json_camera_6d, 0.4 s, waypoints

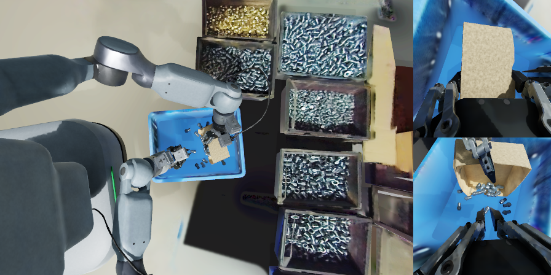R -77 63 957, 50 -16 85, 43 90 -8, 14. L 30 37 970, -13 57 81, -88 31 -36, 79. Camera 1058, 0 -8 -100
{"right": {"position": [-0.077, 0.063, 0.957], "rotation": [0.753, -0.404, -0.519, 0.429, 0.900, -0.078], "gripper": 0.014}, "left": {"position": [0.030, 0.037, 0.970], "rotation": [0.462, 0.759, -0.459, -0.877, 0.314, -0.363], "gripper": 0.079}}

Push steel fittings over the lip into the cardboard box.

{"right": {"position": [-0.060, 0.084, 0.894], "rotation": [0.647, -0.588, -0.484, 0.647, 0.760, -0.059], "gripper": 0.013}, "left": {"position": [0.043, 0.023, 0.944], "rotation": [0.706, 0.557, -0.437, -0.704, 0.486, -0.518], "gripper": 0.076}}
